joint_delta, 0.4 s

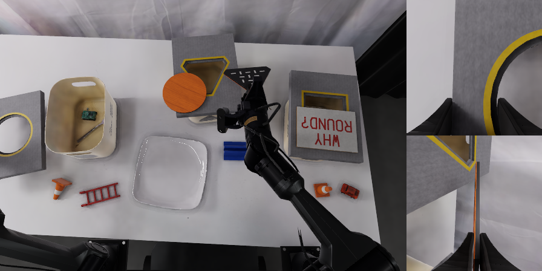R joints 28 99 -75 -68 33 -10, 460 -109 249, 89 -1 -46, 46 5 89, 5. L joints 58 134 -109 -31 56 61, 335 722 77, 50 8 -86, 23 -97 5, 41. Camera 148 3 859, 29 2 -96, 4 -100 -1

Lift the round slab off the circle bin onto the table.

R500500500500500500495 L489529516500443536459
